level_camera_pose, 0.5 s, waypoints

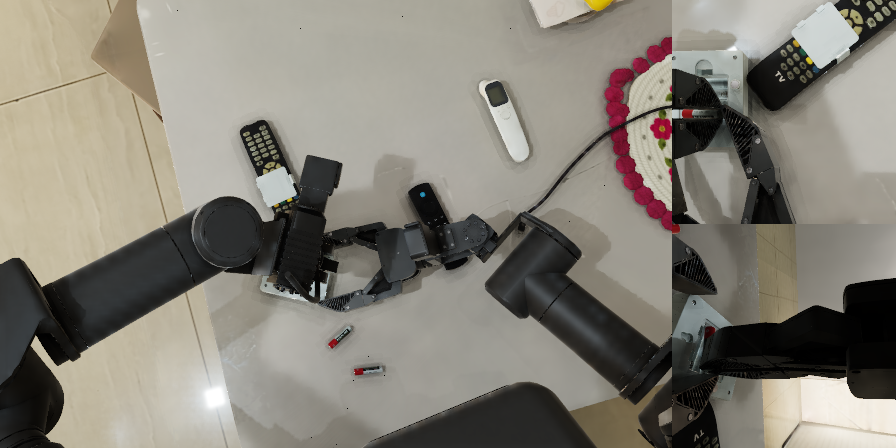R -33 1025 128, -93 28 -22, -23 0 97, 72. L -41 1012 141, 2 100 7, 97 0 -23, 9. Camera 1063, 0 98 20, 100 0 0
R492756282407528478477500597072 L490753285502600507597500477009

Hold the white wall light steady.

R492757282407529478477501597072 L489755283502600507597500478023
